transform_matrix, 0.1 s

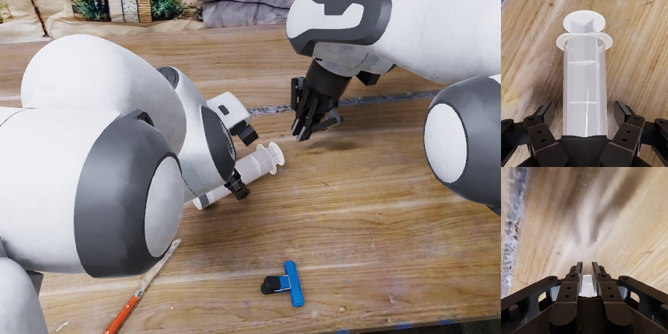R 669 -120 57, -16 34 -93, -90 -44 0, 13. L 596 22 24, 15 -30 -94, -90 -44 0, 70. Camera 6 60 879, 58 -7 -81, -12 -99 0
right matrix: 0.407 -0.899 -0.163 0.669 -0.832 -0.438 0.339 -0.120 -0.376 -0.002 -0.927 0.057; gripper: 0.013
left matrix: 0.412 -0.899 0.150 0.596 -0.847 -0.439 -0.301 0.022 0.337 -0.002 -0.942 0.024; gripper: 0.070

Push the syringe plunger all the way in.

right matrix: 0.406 -0.898 -0.171 0.672 -0.832 -0.441 0.337 -0.130 -0.378 0.005 -0.926 0.079; gripper: 0.043
left matrix: 0.412 -0.899 0.150 0.595 -0.847 -0.438 -0.302 0.026 0.337 -0.003 -0.942 0.036; gripper: 0.074
